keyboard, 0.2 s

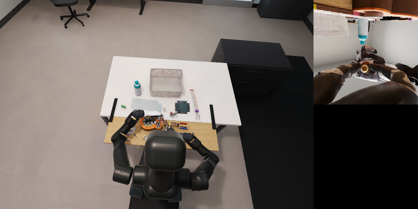R 74 1153 485, -53 10 84, -84 5 -53, 12, tips -16 98 166, -15 137 176, -33 104 137, -39 104 115, -53 104 115. L 51 1134 517, 54 39 -74, 83 -9 56, 36, tips 42 105 149, 42 166 146, 50 116 106, 63 116 91, 86 113 82. Camera 1286, 2 86 52, 100 -2 0

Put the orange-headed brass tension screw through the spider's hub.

R> x12 L> d2 r1 s3 z5
